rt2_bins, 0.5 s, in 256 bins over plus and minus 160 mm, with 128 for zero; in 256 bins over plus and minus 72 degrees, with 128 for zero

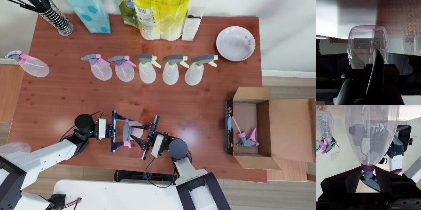R 313 -15 130, 27 96 5, -96 27 -4, 29. L 316 2 57, 9 -97 -25, 100 9 1, 76. Camera 310 -146 713, 18 7 -98, 6 -100 -6

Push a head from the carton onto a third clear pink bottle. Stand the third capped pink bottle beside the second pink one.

0 127 130 125 128 128 128 255 127 128 128 128 128 128 150
